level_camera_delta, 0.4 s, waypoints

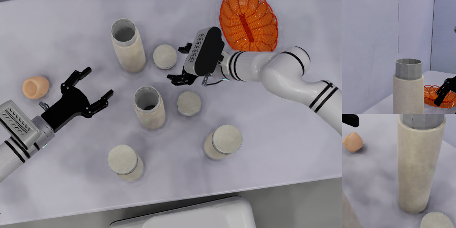R 16 1119 293, -59 78 22, 37 1 93, 63. L -157 1044 230, 70 22 68, 70 -2 -72, 63. Camera 1214, 0 99 16, 100 0 0

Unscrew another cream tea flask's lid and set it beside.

R514392401497487486501 L466500396498508501501
